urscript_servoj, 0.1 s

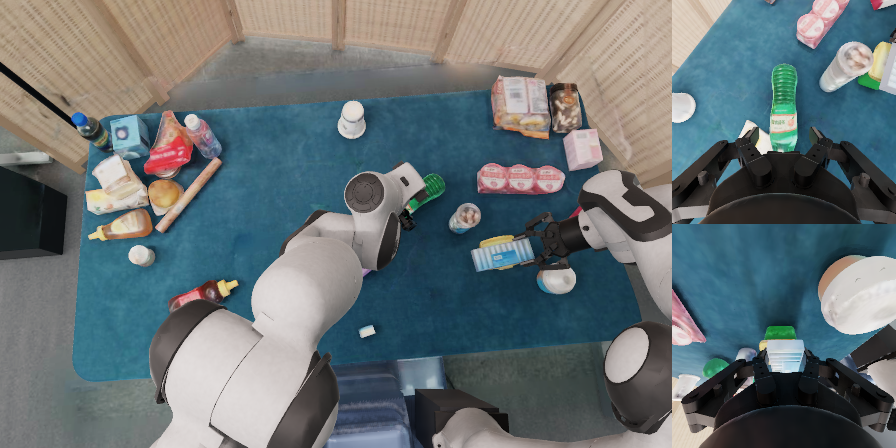R joints -26 22 -2 -125 30 116 -16, 438 -375 77, -15 58 -80, -97 -22 2, 50. L joints -16 24 -14 -127 -20 169 0, 539 -70 96, 22 -31 -93, -81 -58 0, 80. Camera 239 75 1100, 24 0 -97, 2 -100 0
servoj([-0.4515, 0.3796, -0.0346, -2.1740, 0.5307, 2.0314, -0.2842]) # right
rq_move(105) # right
servoj([-0.2851, 0.4119, -0.2522, -2.2168, -0.3560, 2.9555, -0.0016]) # left
rq_move(16) # left

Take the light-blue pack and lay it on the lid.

servoj([-0.4537, 0.4040, -0.0329, -2.1572, 0.5406, 2.0465, -0.2911]) # right
rq_move(226) # right
servoj([-0.2851, 0.4116, -0.2522, -2.2168, -0.3540, 2.9555, -0.0032]) # left
